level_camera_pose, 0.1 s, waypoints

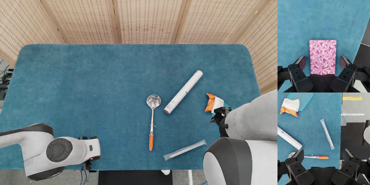R 245 551 72, 1 100 1, -2 1 -100, 85. L -235 856 29, 0 100 0, 23 0 -97, 76. Camera 873, 0 93 37, 100 0 0
R561638268501600501498501400085 L441714257500600500523500403076

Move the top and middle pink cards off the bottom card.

L441714257499600500523500403076
